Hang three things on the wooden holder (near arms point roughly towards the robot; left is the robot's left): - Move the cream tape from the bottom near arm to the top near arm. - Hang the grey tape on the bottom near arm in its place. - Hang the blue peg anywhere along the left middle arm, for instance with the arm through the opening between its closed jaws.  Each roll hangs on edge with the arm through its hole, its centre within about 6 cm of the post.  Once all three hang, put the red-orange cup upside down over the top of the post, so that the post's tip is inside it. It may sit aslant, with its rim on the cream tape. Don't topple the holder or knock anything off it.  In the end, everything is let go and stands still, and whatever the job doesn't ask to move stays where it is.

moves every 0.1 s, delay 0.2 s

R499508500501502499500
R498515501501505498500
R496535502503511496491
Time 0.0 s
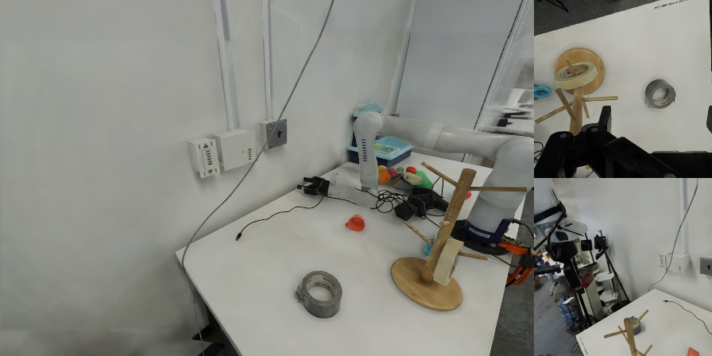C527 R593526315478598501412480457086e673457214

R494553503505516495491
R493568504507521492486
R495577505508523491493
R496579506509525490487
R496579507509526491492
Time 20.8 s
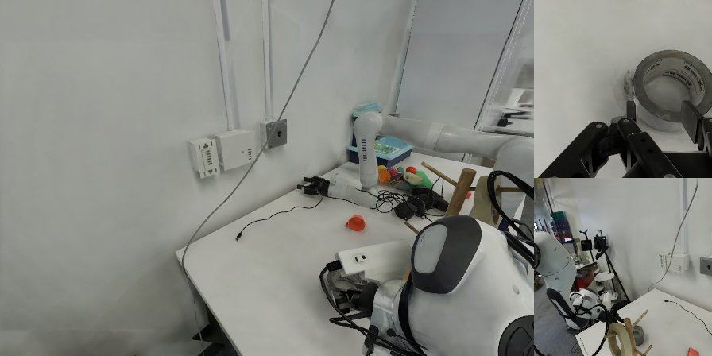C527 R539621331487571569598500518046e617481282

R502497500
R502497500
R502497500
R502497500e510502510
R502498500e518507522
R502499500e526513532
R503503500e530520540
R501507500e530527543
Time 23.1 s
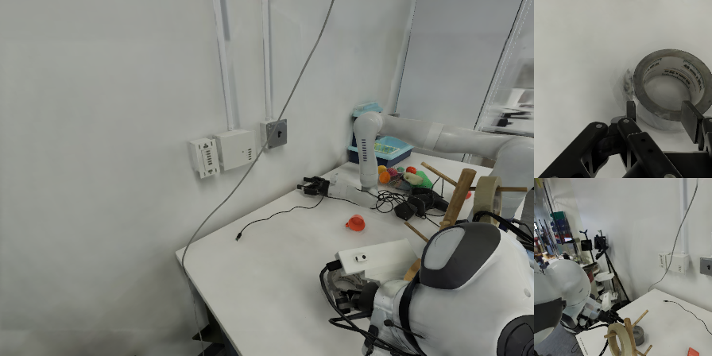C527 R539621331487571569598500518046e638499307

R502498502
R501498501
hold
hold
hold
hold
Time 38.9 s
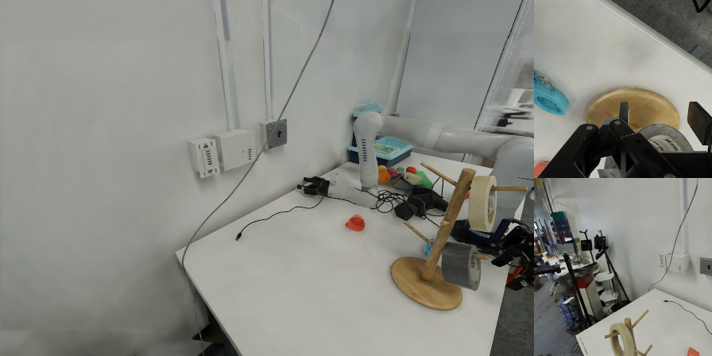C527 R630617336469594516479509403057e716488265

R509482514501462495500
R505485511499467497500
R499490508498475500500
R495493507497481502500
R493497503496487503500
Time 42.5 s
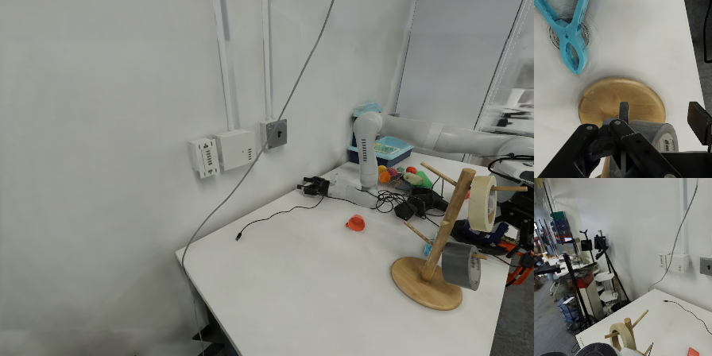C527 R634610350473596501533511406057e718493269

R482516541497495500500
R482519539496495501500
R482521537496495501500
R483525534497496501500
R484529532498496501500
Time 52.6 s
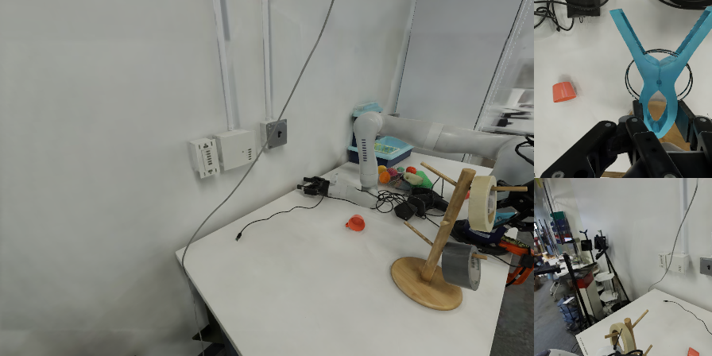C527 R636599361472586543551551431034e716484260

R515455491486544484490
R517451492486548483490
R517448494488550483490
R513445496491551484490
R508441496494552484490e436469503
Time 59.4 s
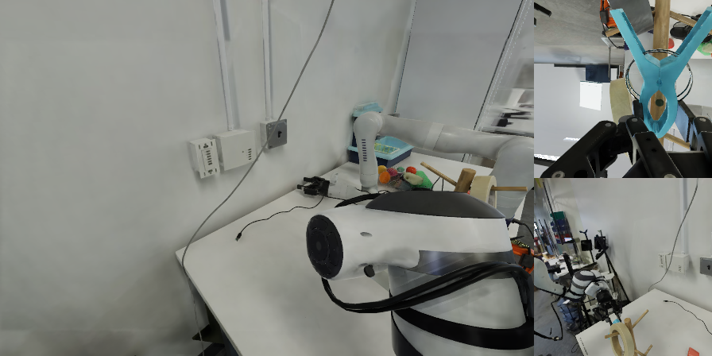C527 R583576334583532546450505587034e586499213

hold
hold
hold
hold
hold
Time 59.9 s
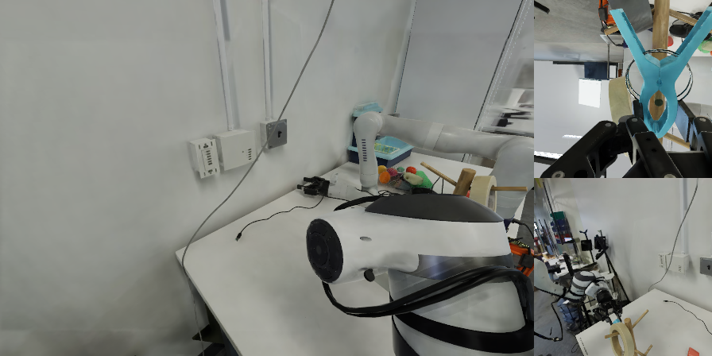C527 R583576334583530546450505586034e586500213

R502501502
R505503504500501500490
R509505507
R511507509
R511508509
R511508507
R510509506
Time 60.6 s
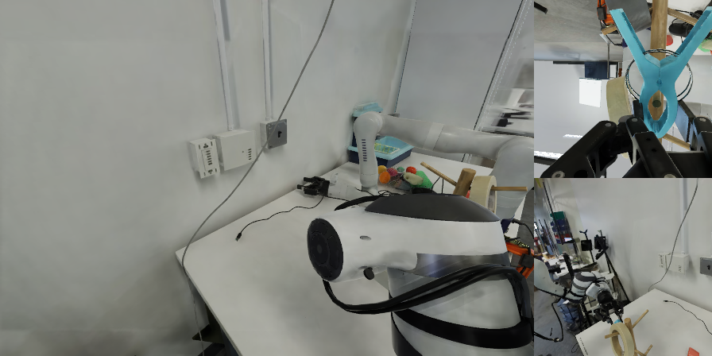C527 R584577336583530546450505587034e585501214

R509509505
R509510504
R508511503
R507509502
R505507501
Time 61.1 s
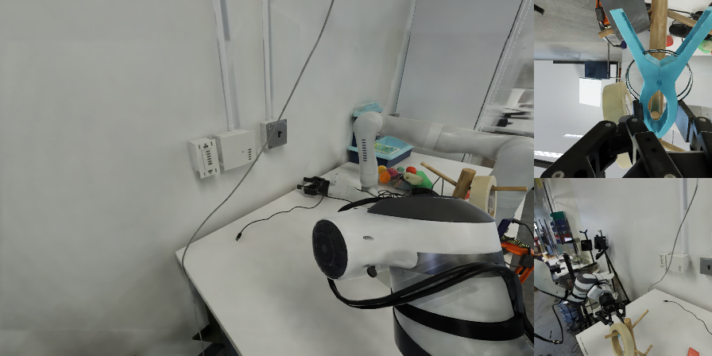C527 R586579338584530546450505587034e584502215

R505505501
R504504501
R504503500
R504503500
R504503500
R503503500
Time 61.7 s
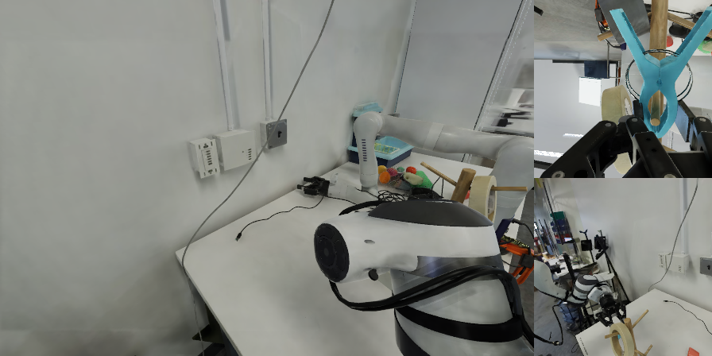C527 R587580338584529546450505587034e584502215

R501502499
R500502499
R499501498
R499501498
R499501498
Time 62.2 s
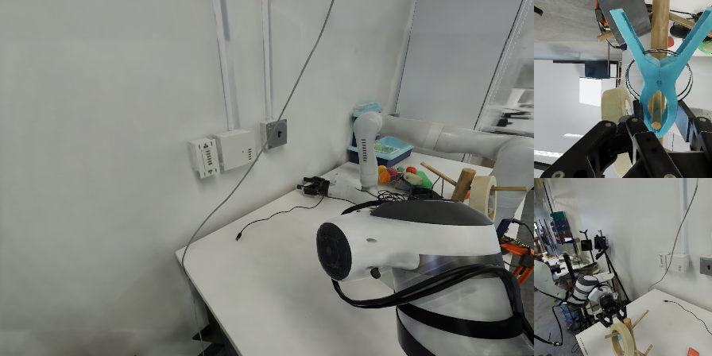C527 R588581339584530546450505587034e584502216

R499501498
R499501498
hold
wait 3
R499500499500500500520
R500500499500500500520
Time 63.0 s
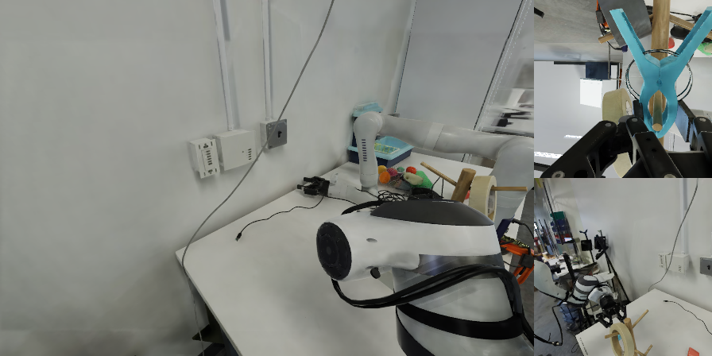C527 R588581338584530546451505587034e584502216

R500500499500500500520
R500499500500500500513
R500499500500500500505
hold
hold
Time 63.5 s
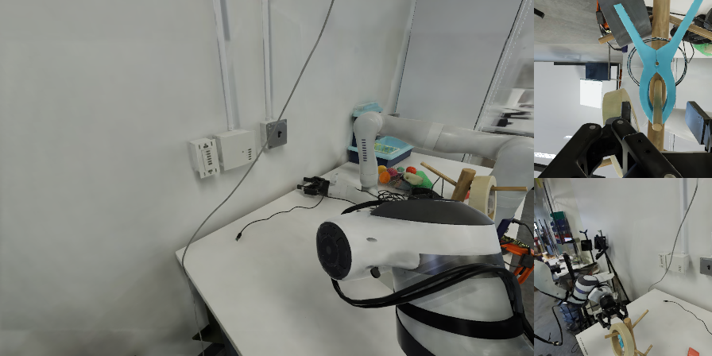C527 R588581338584531546451505587053e584502216

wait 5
R496498498
R491496496
R479492491
R469489485
R459486480500500500500
R453485477499499500500
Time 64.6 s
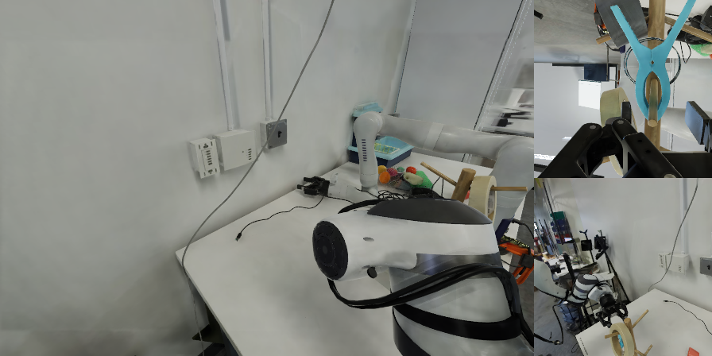C527 R584580337583531547450504586053e584502216

R453492493494498504506
R455500511490496506506
R465510535484495509511
R474518553480495510506
R479525567478493512511
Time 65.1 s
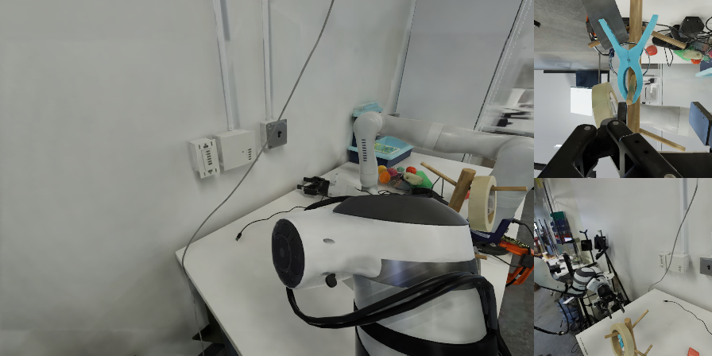C527 R568577335579536549446504584061e584502217

R481528572477492514506
R482530572476490515513
R483531570475489515507
R487532569475488515506
R490534569475487515500
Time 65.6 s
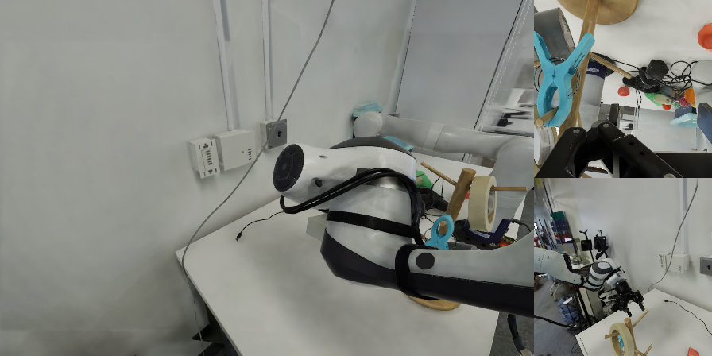C527 R562586362566562543436515576080e584500241

R496536570475487516500
R501537570474486516500
R505539569475486515500
R507540568476485515500
R509544560479486513500
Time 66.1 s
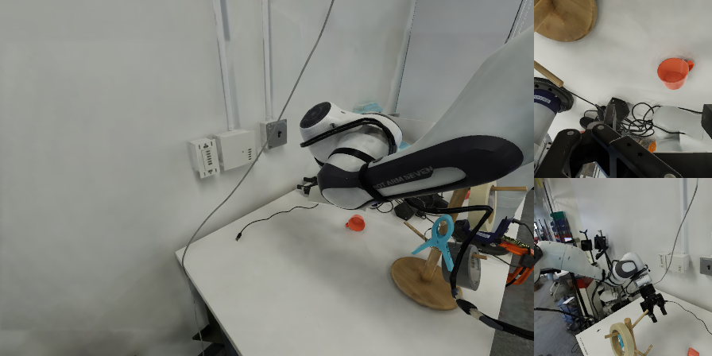C527 R564597387545585528424520562079e590502268

R510549550482488510500e523561563
R511552535485490506500e516563548
R508553525488491504500
R506548515491492501500
R506541510494494500500
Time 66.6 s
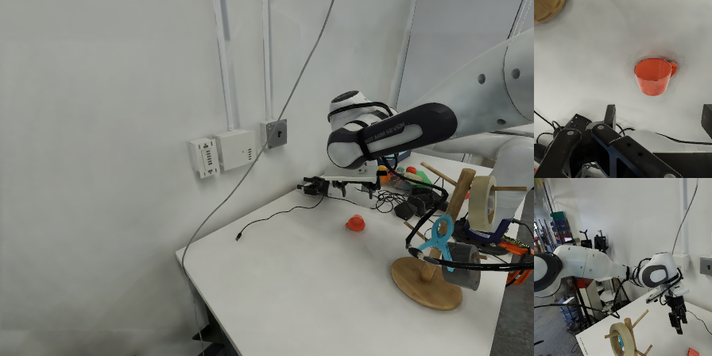C527 R571606404527595514415517551079e600510288

R506531507496495500500
R507523507497495500500
R507517505497496499500
R506513504498496499500
R504513501498496498500
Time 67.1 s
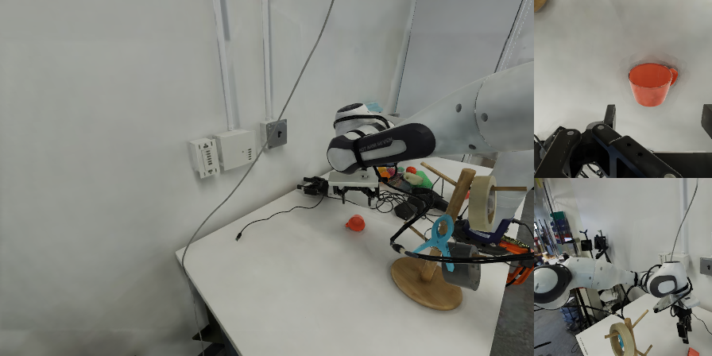C527 R573615409522597510413515547079e601520293

R503513499498496497500
R503514499498497497500
R503514499498497497500
R503513500498497497500
R502509500499498498500
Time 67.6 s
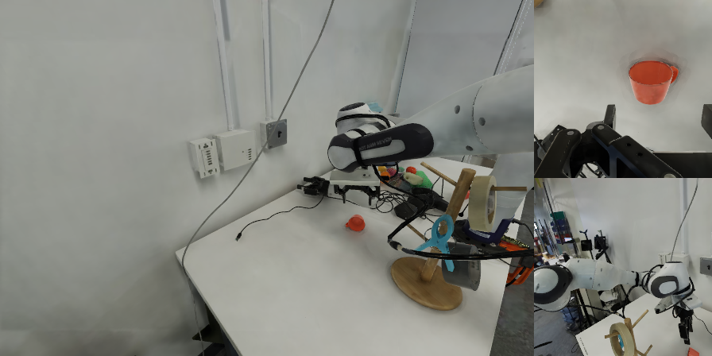C527 R573615409522597509413515546079e601522294

R501504501
hold
R500496500
R500496500
R501497499
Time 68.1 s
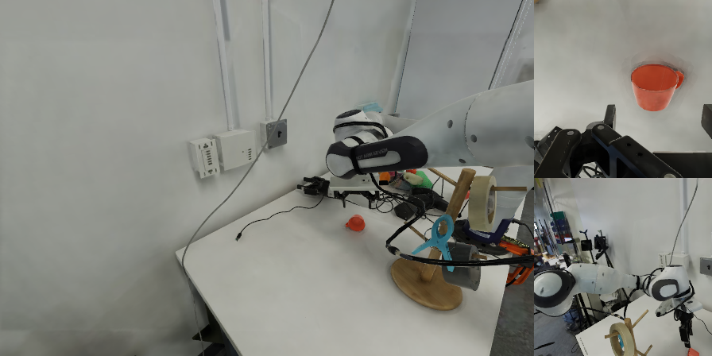C527 R574619409524597509412518544079e601526294

R501498499
R501499498
R501499498
R501499498
R500499498
R500499498
R500499498
R500499498
R500500498
R499500498
R498501498
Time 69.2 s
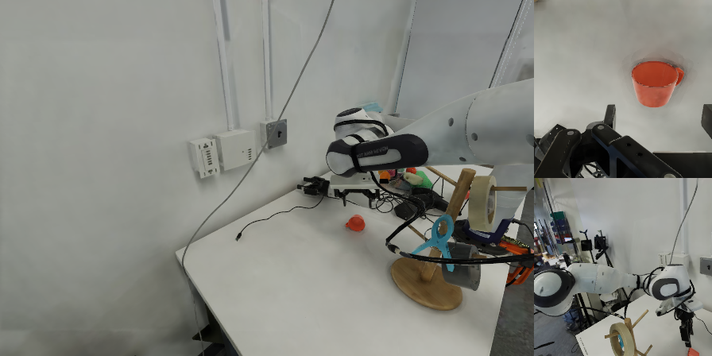C527 R574618409524597509412518544079e601525294

R498501498
hold
hold
hold
hold
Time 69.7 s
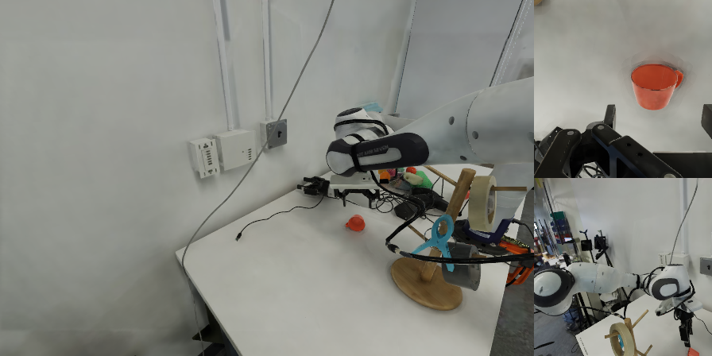C527 R574618409523597508412517544079e601525294

R501504501
R502509502
R503519504501499501500
R504527506502499502500
R505534509503499503500e496523499
R506539512504499503500e497528499
R507539514505499502500
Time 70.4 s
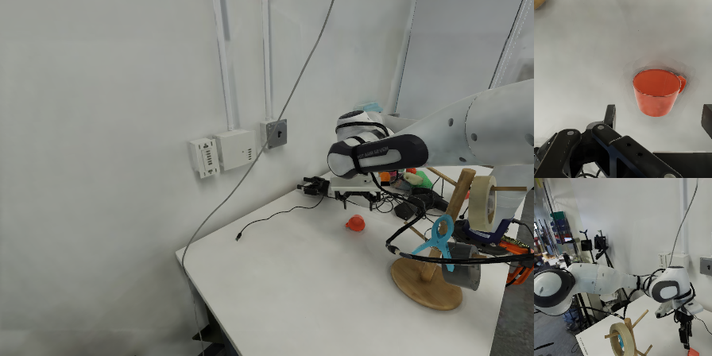C527 R574622408520598506412516544079e601526294

R508538515506498500500
R506532515506498500500
R505527514506498500500
R504520514505498500500e500524500
R503515513505498500500e500523499
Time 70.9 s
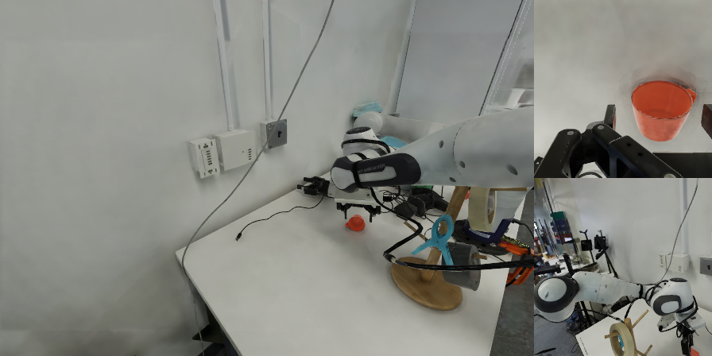C527 R577634409517598508411512544079e601532295

R503510512505498499500
R501508510504498497500
R499506509504498497500
R499505509504498497500
R499505509504499498500
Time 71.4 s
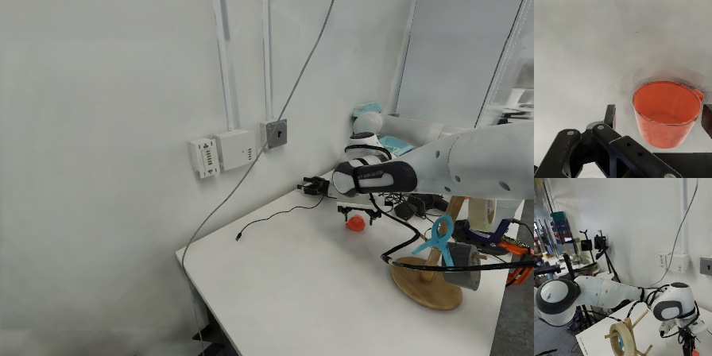C527 R578637410515599509411509544079e601535294

R499505509504499498500
R499505508503499498500
R499505506502499498500
R499503505
R499501503
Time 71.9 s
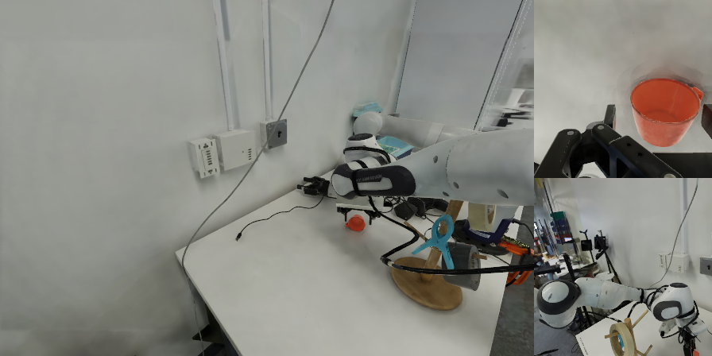C527 R578638411517598511410510543079e600537294

R500499502
R501497502
R501497502
R501498501
hold
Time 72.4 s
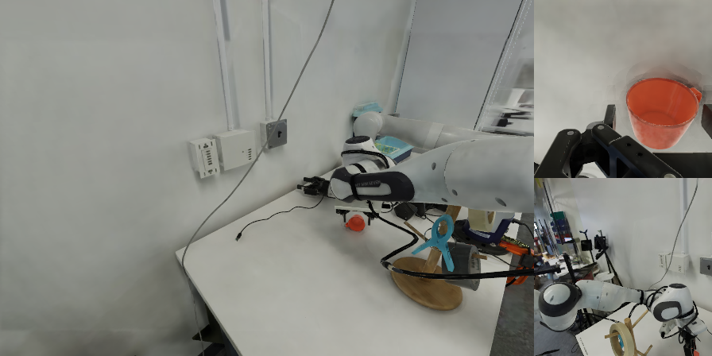C527 R577638412518598512410511543079e601539295

R499500498
R499500497
R499500496
R499500496
R499500496
R499500497499500500460
R500500497500500500460
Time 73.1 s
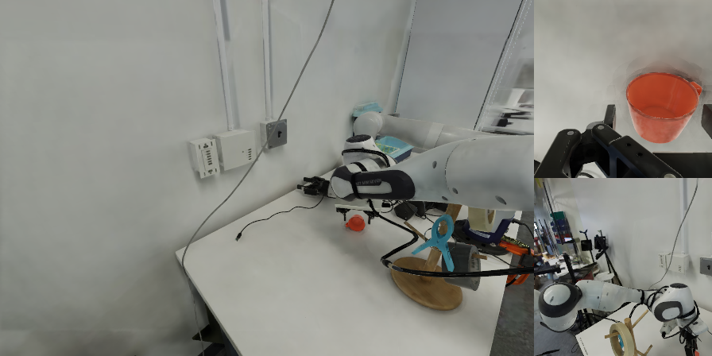C527 R578638413517598513411510544079e601539295

R500499497500500500460
R500499498500500500460
R501498498500500500460
R501499498500500500460
R501499498500500500460
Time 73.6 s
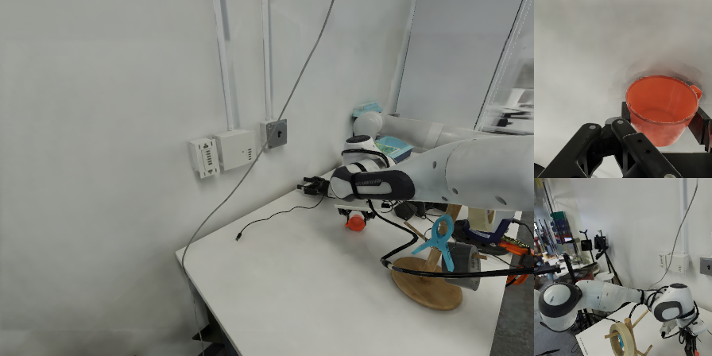C527 R577639412517598512411510544054e601539295

R501499499500500500460
hold
hold
hold
hold
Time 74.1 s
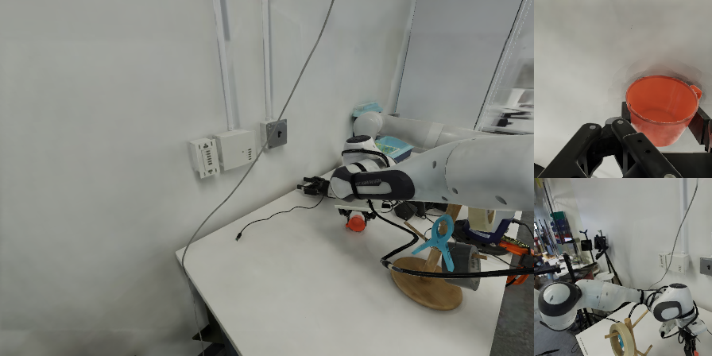C527 R577638412517598512411510544054e601538294

R499495501
R498490501500498500490
R491479499499495497490
R485469497499491495490
R479457494497485494490
R474448493496480495490
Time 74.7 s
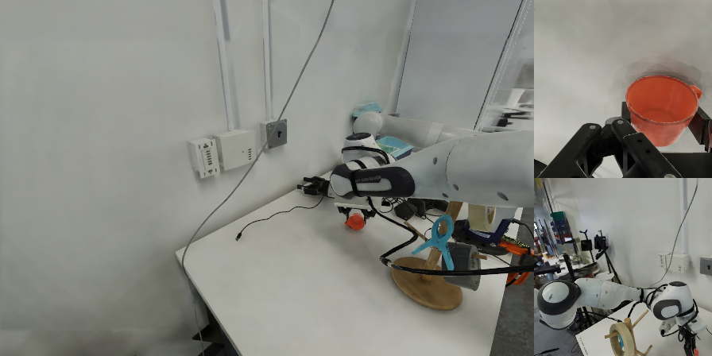C527 R576636412517598513410510543054e600536294

R478435496496476499490
R483427499496474504490
R491420499496473508490e497453488
R496418497495473511490e501449489
R499417491495473514490
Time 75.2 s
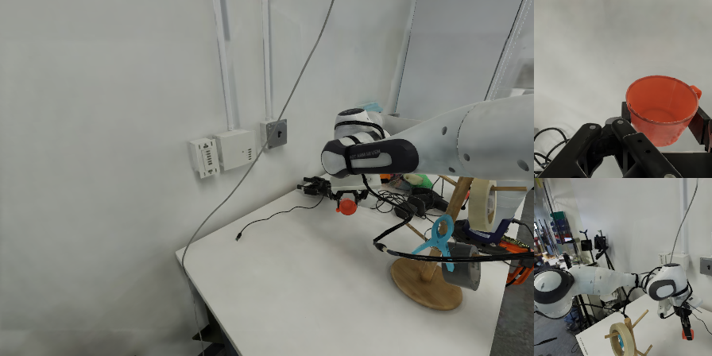C527 R565615412512598515402509518054e598526291

R500419486496472517490
R504423478497473520490
R508426472497473522490
R512430465498475524490e517433471
R515433461498475526490e522435470
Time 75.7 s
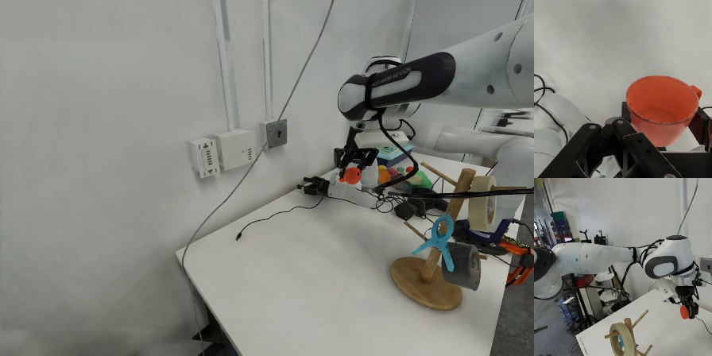C527 R564582411486598513403489481054e601503286

R520434457500476527490
R524435456501477528490
R527437453504478529490
R529438451506479531490
R530443449509481531490e547445462
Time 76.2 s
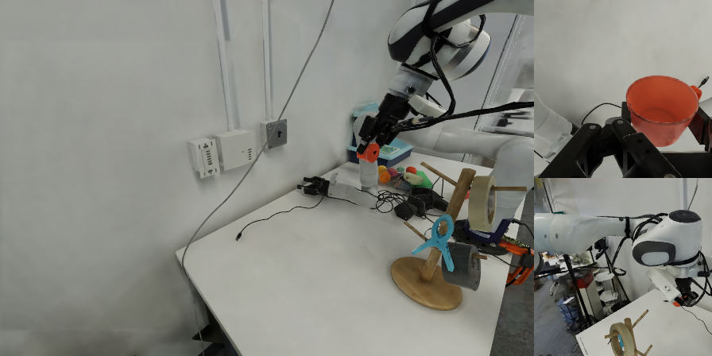C527 R571560398455589505420462453054e611482276

R530448448512483531490e551449460
R529457449515486530490
R527465450518489529490
R526474451521492528490
R526480453524495528490
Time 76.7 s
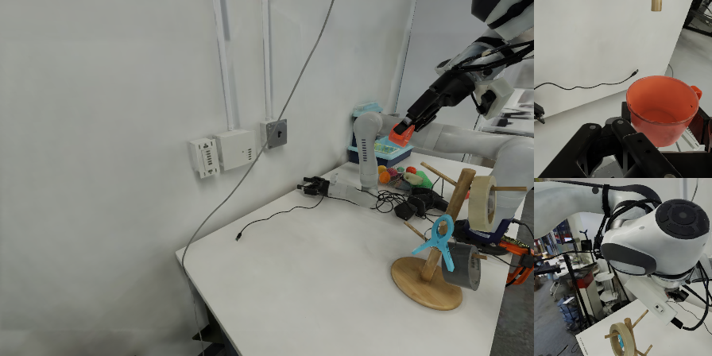C527 R581544380427568502450448431054e631464264

R526485453525498528490
R527487452526499529490
R527486455525499527490
R526483460524500526490e624521476
R524481472521502522490e598524479
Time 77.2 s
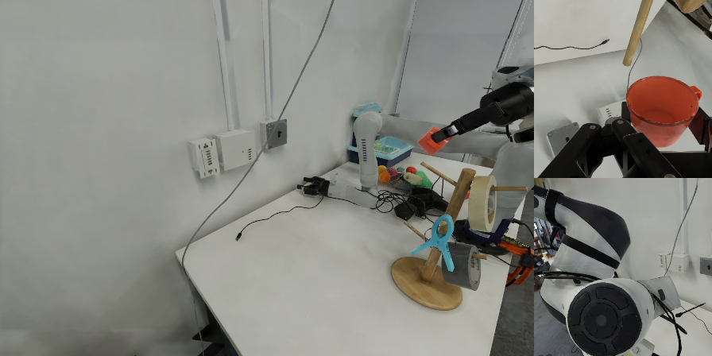C527 R588544364413547512466458416054e661456253

R522483482517504518490
R520486493513504513490
R518491502509505509490
R516495510506505505490
R515497515504505502490
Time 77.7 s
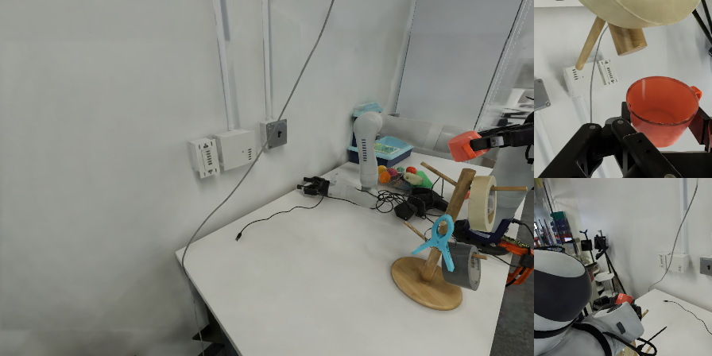C527 R592541350404523516477470407054e692461246

R515499518502506501490
R515500520502506500490
R515500520501506500490
R515500520501505499490
R514500518501505499490
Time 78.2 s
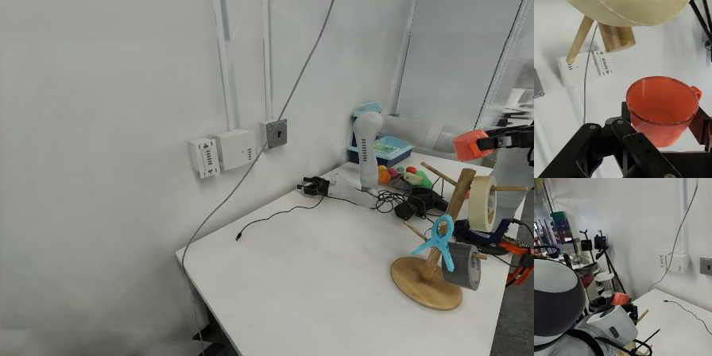C527 R593540348403518518478473406054e696464245

R510500515501503499490
R505501509
R501502504
R498502501
R497502499
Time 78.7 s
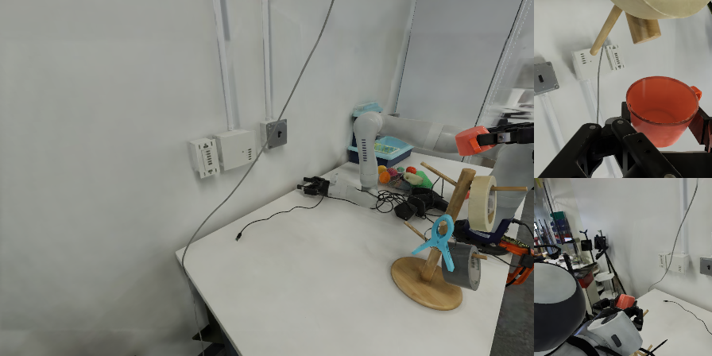C527 R597539353404518522473474407054e696464245

R497500498
R496499498
R497498498
R498498499
R499498499
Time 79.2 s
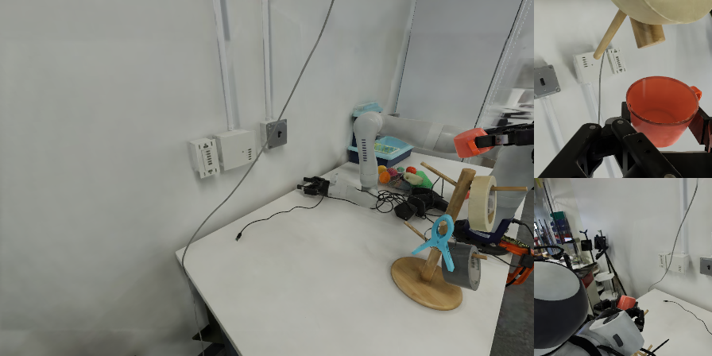C527 R596540353404519522474474407054e694463246

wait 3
R502509498501500502490
R503518497502500503490
R503519497502500503490
R502524496
R501524496
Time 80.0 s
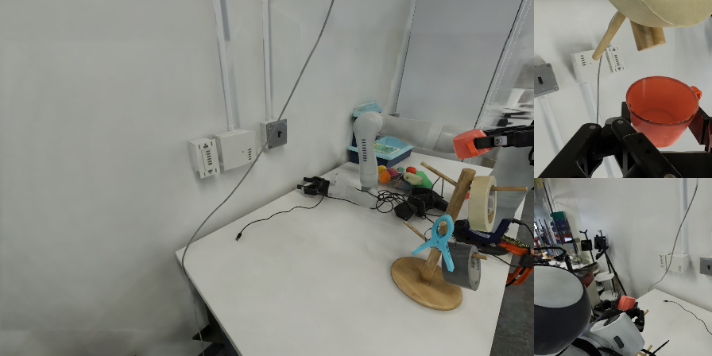C527 R596541353404517522474474407054e695463247

R500524495
R500519495
R500517495e504504509
R500516495e504504508
R500516494
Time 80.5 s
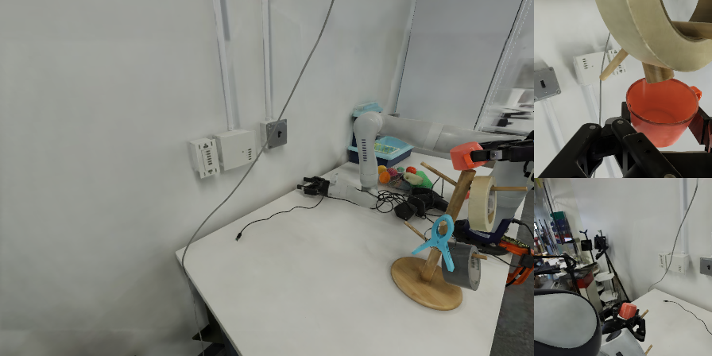C527 R597548353404516522474475407054e695464251

R500514495
R500514494
R500514494
R500514494
R500512494
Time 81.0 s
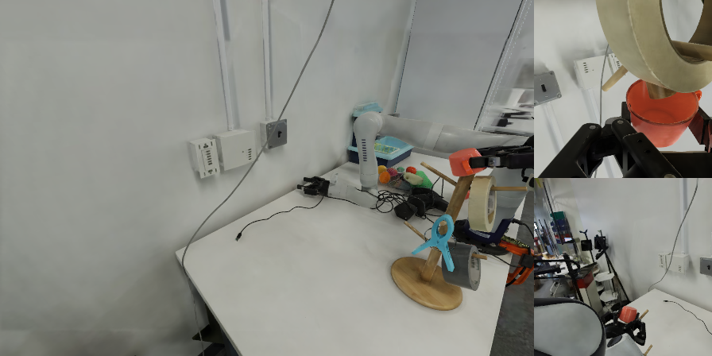C527 R597551353404516522474475407054e695465253

R499509494
R499507494
R499506494
R499507494
R499507494
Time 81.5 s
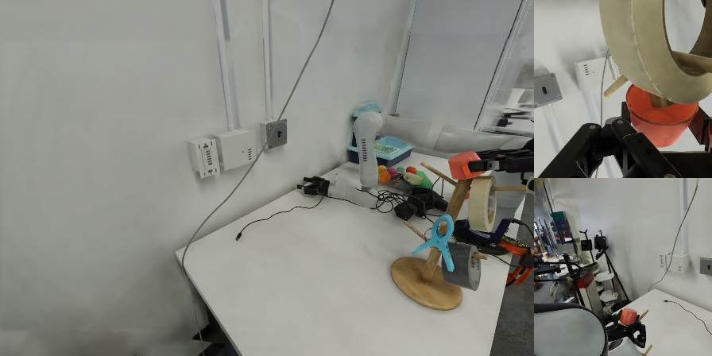C527 R597553352404516522474475407054e696465254

R499506495
R499503496
R500501498
hold
hold
hold
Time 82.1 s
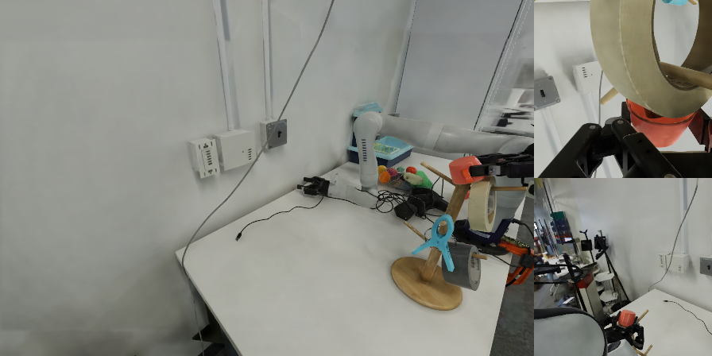C527 R597554351404516521475475407054e696465255

hold
hold
hold
hold
hold
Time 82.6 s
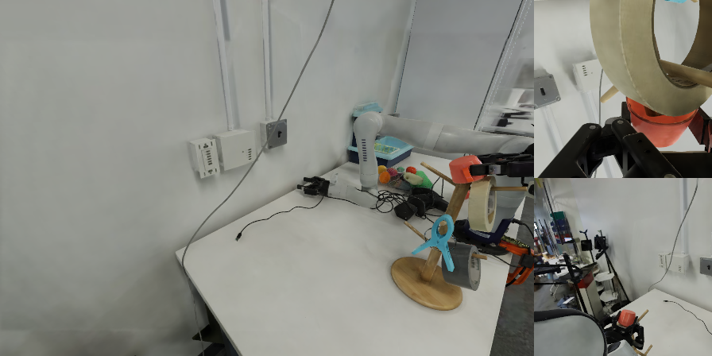C527 R597554351404515522475475407054e697466255

hold
R499500500500499500522
R499500500500499500522
R499500500500499500522
R500500500500499500515
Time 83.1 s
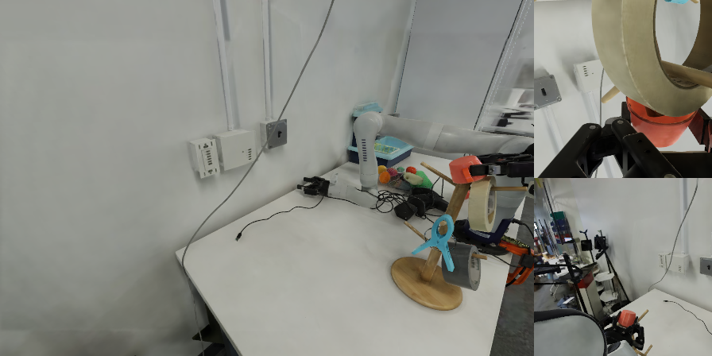C527 R597554351404516522475475407059e697466255

R500500500500499500507
hold
hold
hold
hold
